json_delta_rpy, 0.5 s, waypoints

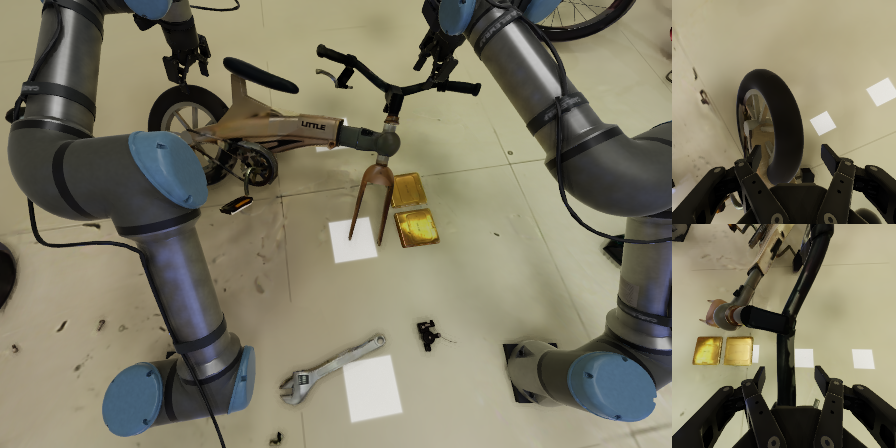R 767 -177 252, -10 34 -94, 98 17 -4, 75. L 778 465 227, -12 16 -98, 92 -37 -17, 88. Camera 104 81 814, 37 -2 -93, -2 -100 1

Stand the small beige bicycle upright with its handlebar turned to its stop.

{"right": {"position": {"x": -6.7, "y": 4.3, "z": -17.4}, "rotation": {"roll": 0.5, "pitch": -0.2, "yaw": 0.0}, "grip": 0.73}, "left": {"position": {"x": -4.4, "y": -0.3, "z": -22.5}, "rotation": {"roll": 1.3, "pitch": 2.2, "yaw": 0.0}}}
